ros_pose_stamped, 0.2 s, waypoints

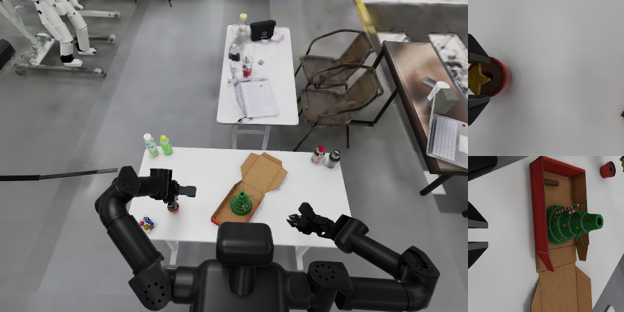R 343 -245 157, 41 58 -71, 82 -58 0, 15. L 430 332 100, 2 -1 -100, -100 1 -2, 36. Camera -103 28 1376, 55 1 -84, 3 -100 1
right_pose: {position: {x: 0.3426, y: -0.2447, z: 0.1568}, orientation: {x: -0.821, y: -0.425, z: -0.339, w: 0.175}}
right_gripper: {position: 0.0153}
left_pose: {position: {x: 0.4304, y: 0.3323, z: 0.1002}, orientation: {x: -0.704, y: 0.711, z: -0.009, w: 0.003}}
left_gripper: {position: 0.0361}

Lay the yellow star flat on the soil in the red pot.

right_pose: {position: {x: 0.3424, y: -0.2446, z: 0.1569}, orientation: {x: -0.821, y: -0.425, z: -0.339, w: 0.175}}
right_gripper: {position: 0.0157}
left_pose: {position: {x: 0.4306, y: 0.3363, z: 0.0973}, orientation: {x: -0.700, y: 0.714, z: 0.001, w: 0.003}}
left_gripper: {position: 0.0256}
